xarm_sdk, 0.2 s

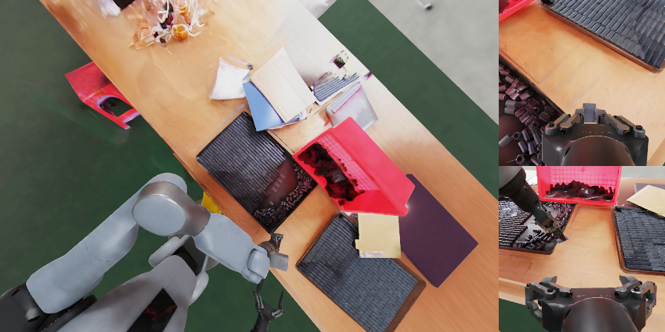R 299 -329 105, 78 22 -59, 26 -96 -1, 103. L 455 -217 62, 33 -35 -88, -73 -69 0, 19. Camera 516 109 829, 7 6 -100, 76 -65 1
right.set_servo_cartesian([299.3, -329.0, 105.4, -179.0, -53.6, 14.4])
right.set_gripper_position(850)
left.set_servo_cartesian([455.4, -217.1, 62.2, -179.9, -28.6, -46.6])
left.set_gripper_position(160)

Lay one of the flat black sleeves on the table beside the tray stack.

left.set_servo_cartesian([454.5, -241.0, 54.3, -180.5, -29.3, -46.5])
left.set_gripper_position(108)
